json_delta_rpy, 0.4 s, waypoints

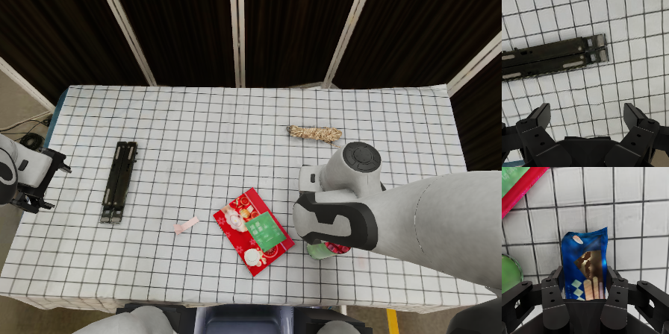R 378 -197 38, -1 2 -100, 100 -6 -1, 47. L 336 478 166, 0 0 -100, -99 16 0, 85. Camera 160 -14 838, 36 3 -93, 7 -100 0

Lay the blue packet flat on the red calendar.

{"right": {"position": {"x": -25.7, "y": 155.3, "z": 36.9}, "rotation": {"roll": -0.7, "pitch": -0.4, "yaw": 27.4}}, "left": {"position": {"x": -0.1, "y": 0.0, "z": 0.0}, "rotation": {"roll": 0.0, "pitch": 0.1, "yaw": -0.1}}}
